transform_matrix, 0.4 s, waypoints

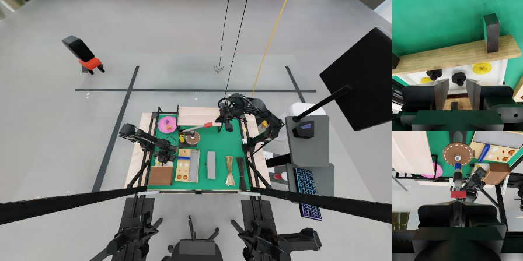R 65 -111 397, -7 74 -67, -100 -10 0, 0. L -137 296 28, -55 15 -82, -26 -97 0, 25. Camera -281 18 1024, 41 0 -91, 1 -100 0
right matrix: 0.068 -0.995 -0.072 0.065 -0.668 -0.099 0.738 -0.111 -0.741 -0.002 -0.671 0.397; gripper: 0.000
left matrix: 0.797 -0.258 -0.546 -0.137 -0.210 -0.966 0.150 0.296 -0.566 -0.005 -0.824 0.028; gripper: 0.025

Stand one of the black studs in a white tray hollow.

right matrix: 0.068 -0.995 -0.073 0.065 -0.668 -0.100 0.737 -0.111 -0.741 -0.002 -0.672 0.397
left matrix: 0.797 -0.259 -0.546 -0.137 -0.207 -0.966 0.156 0.296 -0.568 -0.011 -0.823 0.028; gripper: 0.000
